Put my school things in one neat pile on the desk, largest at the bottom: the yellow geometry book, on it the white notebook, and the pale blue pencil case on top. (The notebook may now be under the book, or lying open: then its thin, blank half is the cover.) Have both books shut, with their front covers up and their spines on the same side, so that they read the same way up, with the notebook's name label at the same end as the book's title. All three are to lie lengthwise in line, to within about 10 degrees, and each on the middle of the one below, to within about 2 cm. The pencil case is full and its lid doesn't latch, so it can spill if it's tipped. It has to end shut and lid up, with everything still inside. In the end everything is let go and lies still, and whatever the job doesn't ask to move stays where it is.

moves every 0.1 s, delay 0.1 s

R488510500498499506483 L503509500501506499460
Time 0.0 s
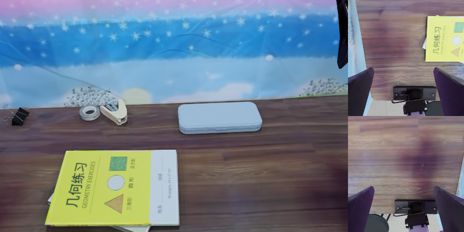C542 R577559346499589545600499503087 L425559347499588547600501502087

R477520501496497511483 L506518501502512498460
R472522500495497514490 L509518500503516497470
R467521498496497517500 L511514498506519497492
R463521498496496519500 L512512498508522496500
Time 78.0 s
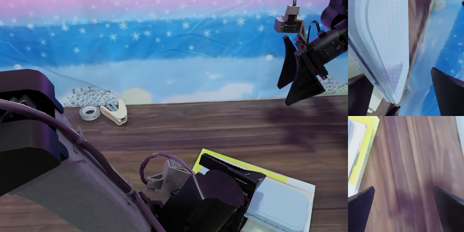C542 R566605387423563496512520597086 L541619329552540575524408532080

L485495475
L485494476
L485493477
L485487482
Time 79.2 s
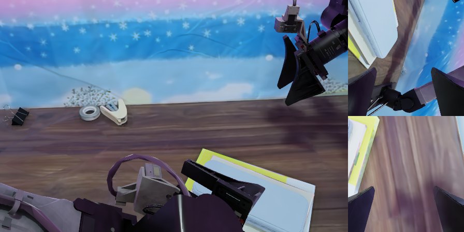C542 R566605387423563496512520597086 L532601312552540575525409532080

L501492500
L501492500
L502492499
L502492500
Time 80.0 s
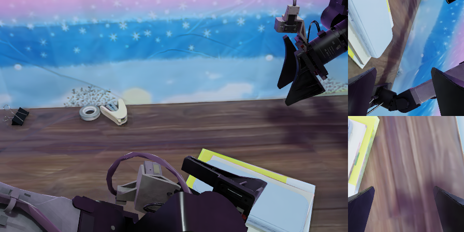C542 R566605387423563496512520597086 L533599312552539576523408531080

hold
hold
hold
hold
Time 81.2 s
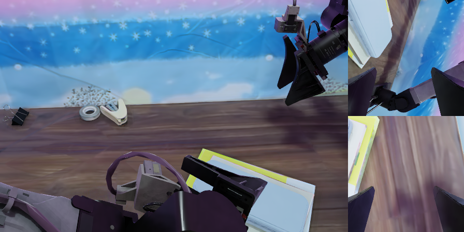C542 R566605387423563496512520597086 L533598312552539576523408531080

done
